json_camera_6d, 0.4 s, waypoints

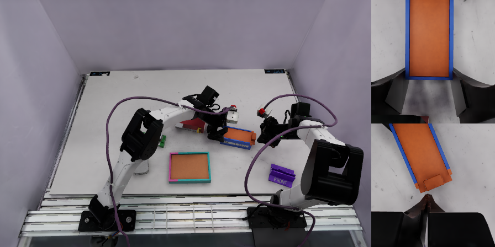R 302 64 922, -59 6 80, 61 -62 50, 0. L 168 43 982, 78 49 39, -24 81 -54, 66. Camera 881, -2 -56 -83
{"right": {"position": [0.302, 0.064, 0.922], "rotation": [-0.525, -0.785, -0.330, 0.610, -0.617, 0.497], "gripper": 0.000}, "left": {"position": [0.168, 0.043, 0.982], "rotation": [0.583, -0.325, -0.745, -0.237, 0.809, -0.539], "gripper": 0.066}}

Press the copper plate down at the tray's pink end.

{"right": {"position": [0.265, 0.066, 0.862], "rotation": [-0.231, -0.951, -0.206, 0.665, -0.309, 0.680], "gripper": 0.014}, "left": {"position": [0.167, 0.040, 0.976], "rotation": [0.585, -0.324, -0.743, -0.238, 0.807, -0.540], "gripper": 0.084}}
